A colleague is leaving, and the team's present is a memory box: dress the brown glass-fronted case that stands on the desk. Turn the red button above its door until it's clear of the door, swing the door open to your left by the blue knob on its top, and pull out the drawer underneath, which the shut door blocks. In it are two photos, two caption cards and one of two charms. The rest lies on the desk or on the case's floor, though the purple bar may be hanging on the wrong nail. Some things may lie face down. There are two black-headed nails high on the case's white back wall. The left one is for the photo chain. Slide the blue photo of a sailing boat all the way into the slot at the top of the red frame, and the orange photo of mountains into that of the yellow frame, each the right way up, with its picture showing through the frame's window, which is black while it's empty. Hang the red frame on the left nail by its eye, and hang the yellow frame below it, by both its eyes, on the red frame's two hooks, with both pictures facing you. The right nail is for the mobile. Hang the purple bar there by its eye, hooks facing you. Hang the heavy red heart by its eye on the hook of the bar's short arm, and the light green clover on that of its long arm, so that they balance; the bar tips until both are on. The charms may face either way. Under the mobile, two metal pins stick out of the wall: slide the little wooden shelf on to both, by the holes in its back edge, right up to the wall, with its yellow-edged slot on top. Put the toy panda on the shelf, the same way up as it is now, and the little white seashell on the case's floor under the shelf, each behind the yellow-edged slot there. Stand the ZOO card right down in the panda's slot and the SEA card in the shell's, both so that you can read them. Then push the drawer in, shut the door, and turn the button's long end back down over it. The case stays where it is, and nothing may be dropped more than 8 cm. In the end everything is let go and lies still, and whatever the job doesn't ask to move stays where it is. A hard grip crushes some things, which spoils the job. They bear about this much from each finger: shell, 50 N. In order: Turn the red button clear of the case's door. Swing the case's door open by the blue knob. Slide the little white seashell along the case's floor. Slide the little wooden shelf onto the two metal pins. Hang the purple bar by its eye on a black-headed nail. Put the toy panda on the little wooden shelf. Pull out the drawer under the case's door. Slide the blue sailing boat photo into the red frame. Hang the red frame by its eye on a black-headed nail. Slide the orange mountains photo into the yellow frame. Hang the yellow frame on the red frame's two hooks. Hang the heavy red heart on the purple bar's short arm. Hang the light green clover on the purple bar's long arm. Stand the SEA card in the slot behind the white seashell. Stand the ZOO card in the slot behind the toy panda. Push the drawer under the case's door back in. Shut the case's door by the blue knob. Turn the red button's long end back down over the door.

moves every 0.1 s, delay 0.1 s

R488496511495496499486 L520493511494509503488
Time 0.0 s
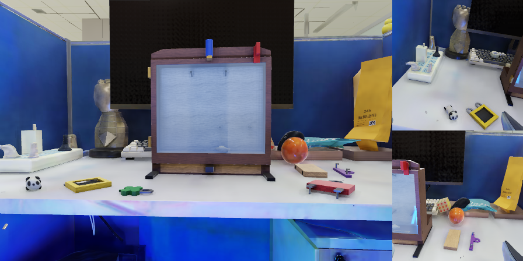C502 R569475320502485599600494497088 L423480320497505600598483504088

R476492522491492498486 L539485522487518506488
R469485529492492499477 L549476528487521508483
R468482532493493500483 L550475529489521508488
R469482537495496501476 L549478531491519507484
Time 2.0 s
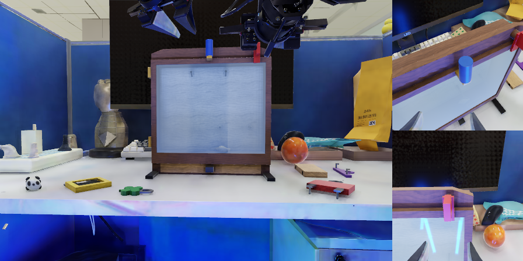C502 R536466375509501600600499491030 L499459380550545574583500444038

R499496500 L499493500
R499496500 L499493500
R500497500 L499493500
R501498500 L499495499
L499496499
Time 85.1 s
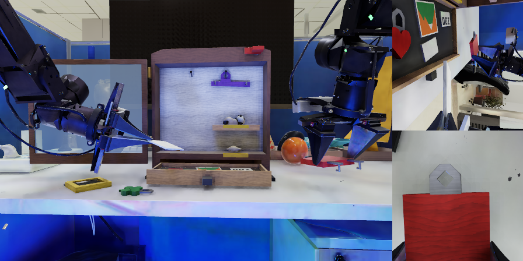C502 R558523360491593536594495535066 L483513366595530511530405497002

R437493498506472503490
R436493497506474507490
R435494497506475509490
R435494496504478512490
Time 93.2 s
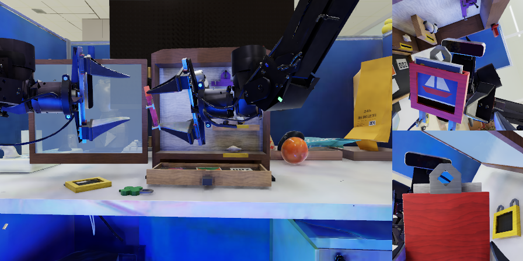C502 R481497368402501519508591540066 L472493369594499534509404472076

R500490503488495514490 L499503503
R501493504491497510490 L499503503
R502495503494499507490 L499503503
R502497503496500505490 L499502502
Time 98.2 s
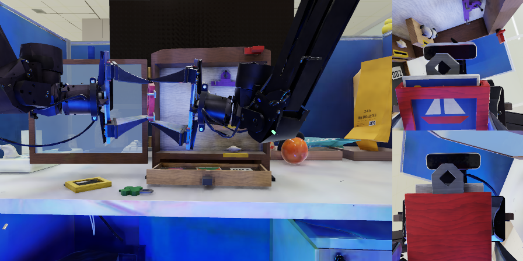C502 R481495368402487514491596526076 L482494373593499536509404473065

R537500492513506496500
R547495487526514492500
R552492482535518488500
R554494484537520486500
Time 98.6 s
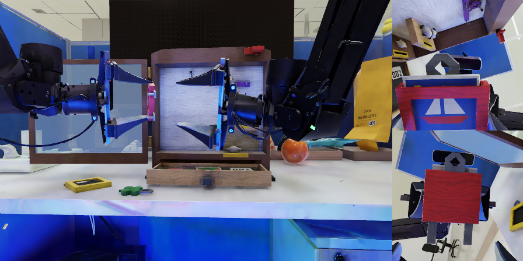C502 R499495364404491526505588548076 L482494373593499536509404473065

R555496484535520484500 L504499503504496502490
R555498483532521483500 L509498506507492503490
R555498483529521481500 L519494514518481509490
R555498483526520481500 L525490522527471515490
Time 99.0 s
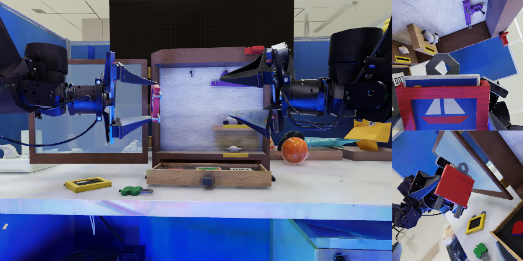C502 R521493356413496549538558572076 L486494375589499545517408466065

R555499483523520480500 L523487524532466520490
R555500483521521480500 L515488524531464523490
R556500483518522481500 L509486522529464526490
R556500483515523481500 L506484521528465528490
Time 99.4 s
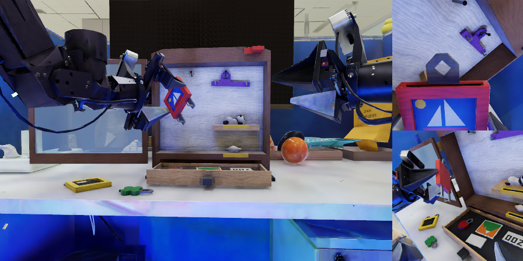C502 R543492348430499571569525568076 L495490383563498578558435451065

R546500487511519485500 L504486517525465530490
R537501490507515488500 L502490514522464532490
R527502492504511492500 L503490509517463533490
R520502494503509494500 L502492505514462534490
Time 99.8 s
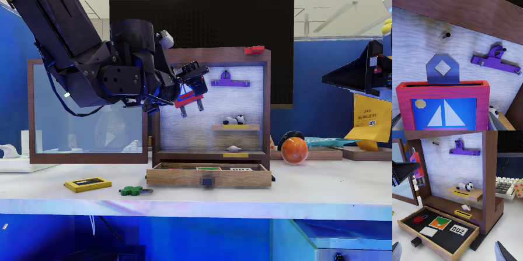C502 R558490343448499585585504552076 L499486388527491596594479472065

R513503496501506496500 L499494508508476522490
R509502498501504498500 L495497514503489510490
R505503499 L493496516501496503490
R502502500 L497500512
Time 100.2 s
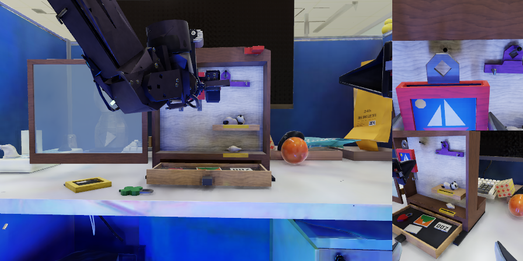C502 R562490342453499588588500547076 L499484392509486599600499491065

L501501507
L502501504
L501500503
hold
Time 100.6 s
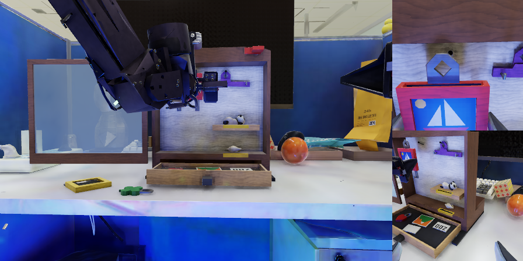C502 R562491342453499588588500547076 L499484393508487599600499491065

hold
hold
hold
hold
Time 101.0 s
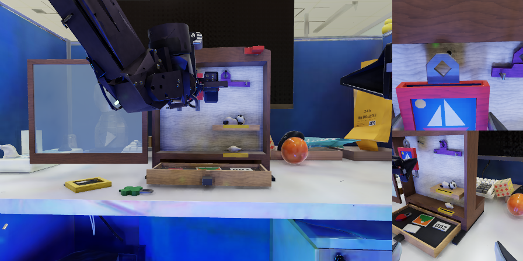C502 R562491342453499589589500547076 L499484394509487599600500491065

hold
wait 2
L500499506
L501499512
L500500513
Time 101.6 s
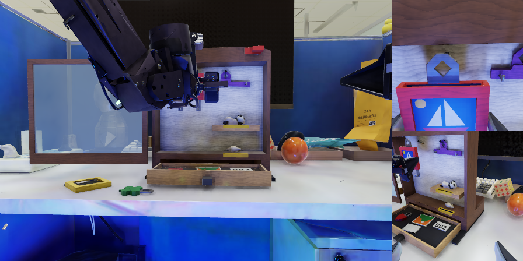C502 R562491342453500588588500547076 L500484396509487599600500491065

L500501507
L500500506
L502499506
L501499507
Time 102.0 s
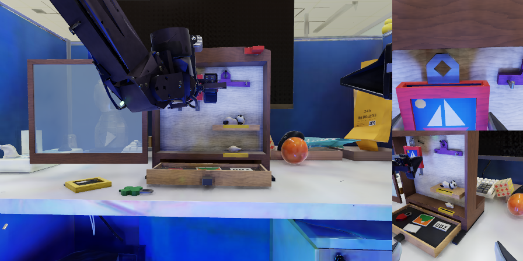C502 R562491342453500588588500547076 L500484399509487599600501491065

L500500507
L500499508
L500500506
L500500503
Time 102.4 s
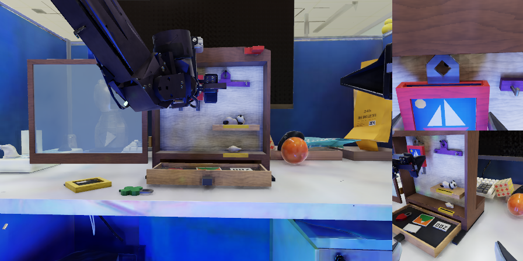C502 R562491342453500588588500547076 L499484402509487599600501491065

hold
hold
hold
L503500500
L504500501
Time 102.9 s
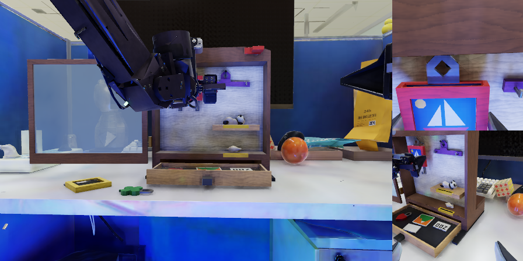C502 R562491342453500588588500547076 L500483402509487599600501491065

L503501500
hold
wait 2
L501500503
L501500506
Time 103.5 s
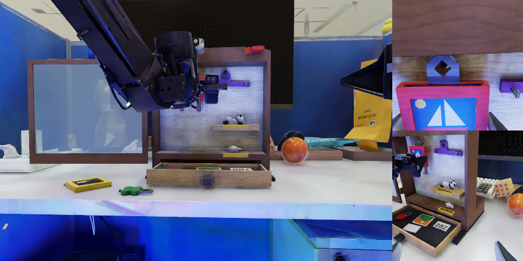C502 R562491342453500588588500547076 L501484403509487599600501491065

L500500507
L499501506
L499502506
L500504507
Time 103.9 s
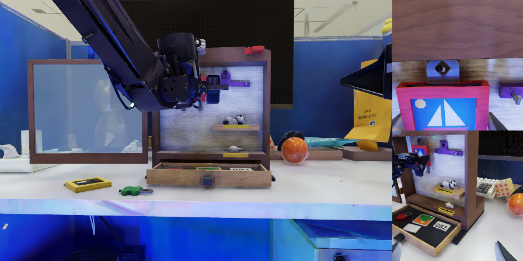C502 R562491342453500588588500547076 L501484405509487599600501491065

L500504507
L500504507
L500504507
L500503505
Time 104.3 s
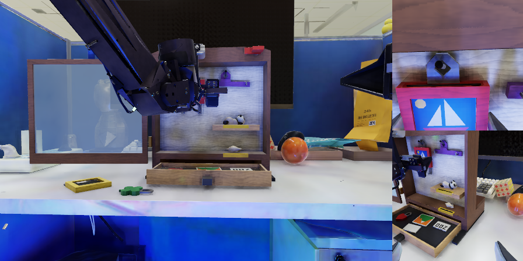C502 R562491342453500588588500547076 L501486408509487599600501492065

L500501502
hold
hold
hold
R484506512503496481500 L500500501500500499519
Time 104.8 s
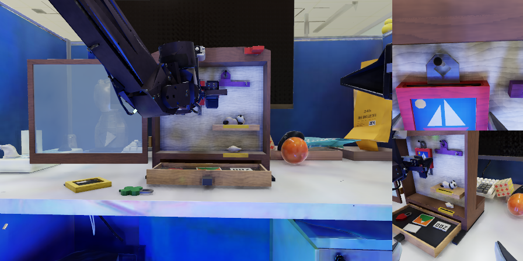C502 R562491342453500588588500547076 L501486408509487599600501491065

R469512524507493463500 L500500501500500499519
R464518528509492453500 L500500501500500500515
R465522526510491451500
R465521523510489451495 L499503490
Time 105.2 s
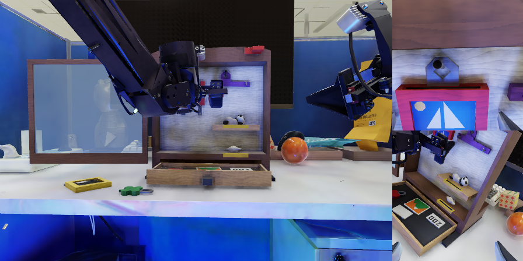C502 R549495352447516583570453554076 L501486408509487599600500491082

R466521520510488451495 L498504480
R467520518511486451495 L497502467500500499500
R468520516510484451500 L496496459500500497500
R470518515510483452500 L489501472488500493500
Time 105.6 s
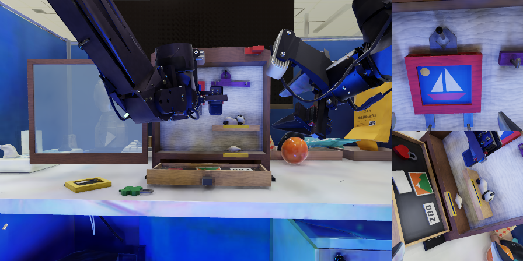C502 R535501360449539576517417554070 L500490398510490599599502490082

R472518513510482452500 L484507486476501489500
R474518512509481452500 L474519490468498487500
R475517512508480453500 L470532486464495487500
R478516512508479453500 L466540478462491489500
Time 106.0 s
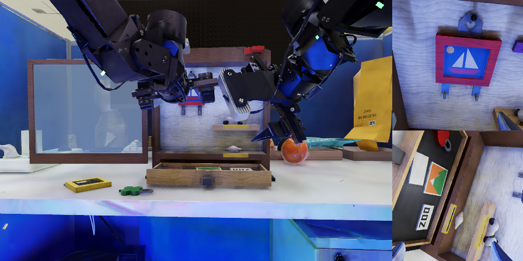C502 R523507366459558570455420540070 L492494393509524597599484495082

R480515511507478453500 L462540473462489489500
R482514512506478453500 L457536468462484490495
R484513512505478452500 L454535464462481492495
R487514512504479452500 L452532459462477495500
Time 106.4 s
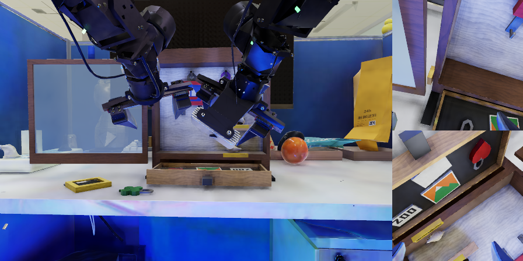C502 R514511373478571567410459514070 L477508382500566575594476522078

R489513513503479452500 L451530457462475496500
R497518512501487469500 L451528456461472498500
R504523510500495485500 L450529454459470500500
R506515506500500495500 L467530468473481502500
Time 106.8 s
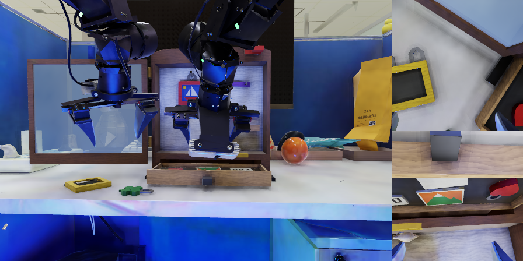C502 R510519377495576565400498495070 L460517369485593533579492561078

R504502504 L483530483487492502500
R502496501 L496518495497499501500
R502497500 L498507499
R502498500 L498501499
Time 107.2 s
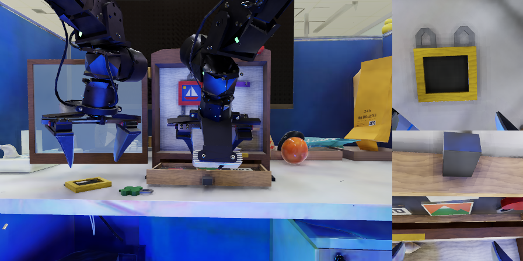C502 R511520378496575565400498496070 L456524365482596522574498567078

R502498500 L497500498
R501498499 L497500498
R501498499 L497500498
L497500498
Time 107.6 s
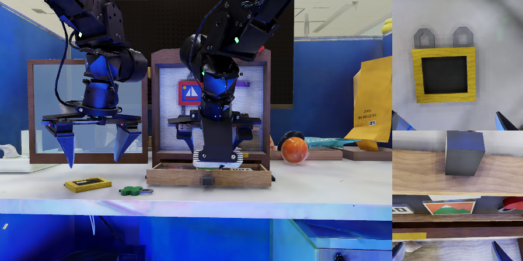C502 R511520378497575566400499497070 L456524365482596521574499567078

L498500499
hold
hold
hold
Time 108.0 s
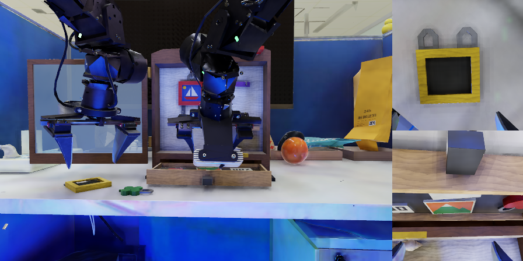C502 R511520378497575566400499497070 L455525365481596521574500567078

hold
R499509504 L499507502
R499516507 L498514503501499501500
R499520508 L498518504
R500514506 L498514503
R499512506 L498513503
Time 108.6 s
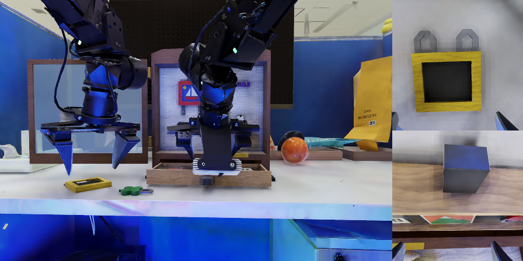C502 R511524380498575566400500497070 L454528366480596522574500568078

R499512505 L499512503
R499513505499500500500 L499514502
R499510505 L499513501
R499508504 L499510501
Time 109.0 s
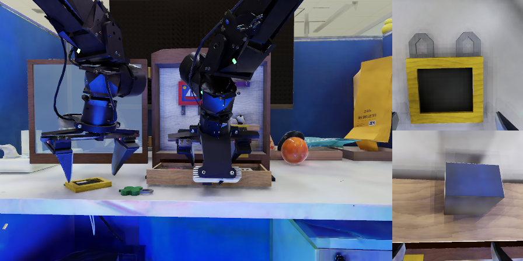C502 R511528381498575566400500497070 L454532366480595522573499568078

R498508504 L499509501
R498509504 L499510501
R499509503 L499512501
R499506502 L500509500
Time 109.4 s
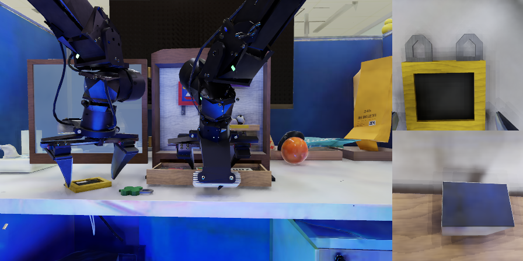C502 R511530382498575566400500497070 L454534367480595522573499568078

R499505501 L500506500
R499506501 L500504500
R499506501 L500504499
R499505500 L500504499
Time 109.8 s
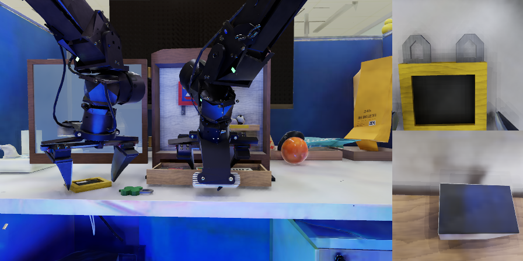C502 R511530383498575567400500497070 L454534367480595522573499568078

R499505499 L500504500
R499505498 L500502500
R499504498
R500504498
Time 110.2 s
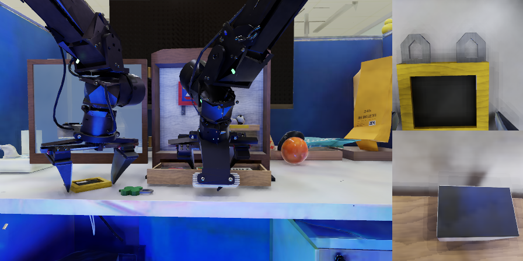C502 R511530383498574567400500498070 L454535367480595522573500568078

R500504497
R500504497499499500460 L500500500500500500460
R500504497499499500460 L501501500500500500460
R499503497498499500460 L501500500500500500460
R499503497498499499460 L501500500500500500460
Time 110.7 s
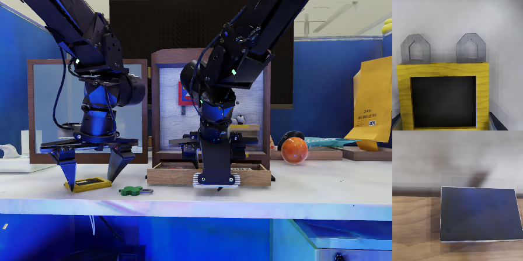C502 R511530384498574567400500497053 L453535367480595522573500568065

R499503496498499499460 L500500500500500500460
R499503496499499500460
R499503497
R499503497
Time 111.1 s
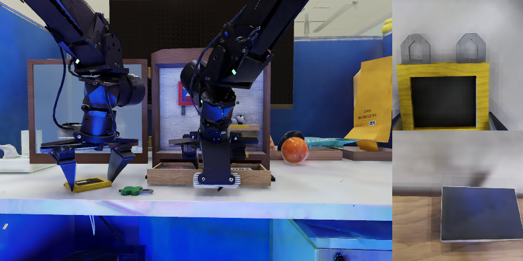C502 R511530384498574568400500497053 L453535367480595522573500568065

R499503497
R499503497
R499503497
R499503497
R499503497
R499503497
R499489493
R498475490
R499468490498505504490
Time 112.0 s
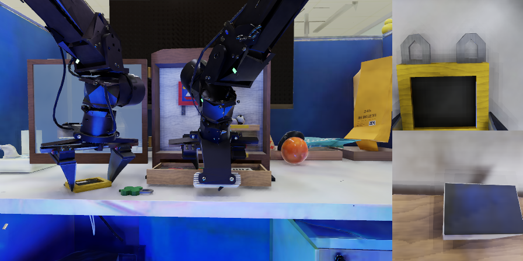C502 R511529380497577563400500495053 L453535367480595522573500568065

R502461496501512509490
R507462502502526519490
R509468503500537527490
R510474502498543531490
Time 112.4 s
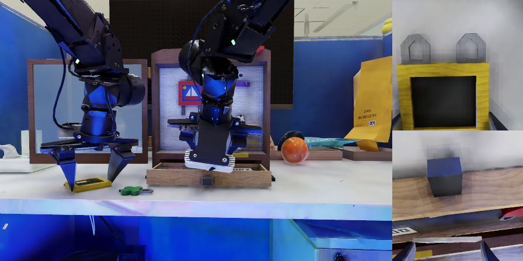C502 R511523375497581558404482520053 L453535367480595522573500568065

R510474502498544532490
R510473504499545531490
R510473505498545530490
R511474504498546530490
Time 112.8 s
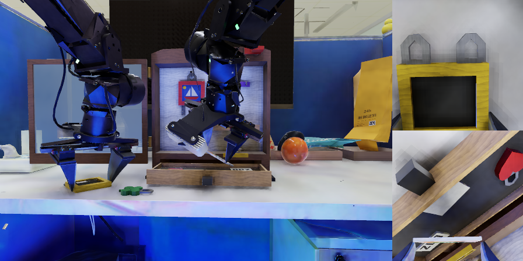C502 R514520373496586551440458568053 L453535367480595522573500568065

R510474504497546529490
R509474505497546528490
R509474505497547527490
R510475505496547526490
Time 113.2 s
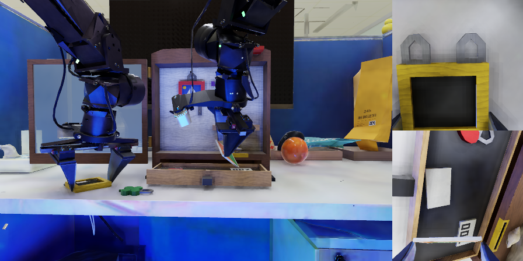C502 R518517370494590543501457590053 L453535367480595522573500568065

R510474505495547526490
R510474505495547525490 L500487500
R510474506494547524490 L500474499
R509474506494547523490 L506468497502504500490
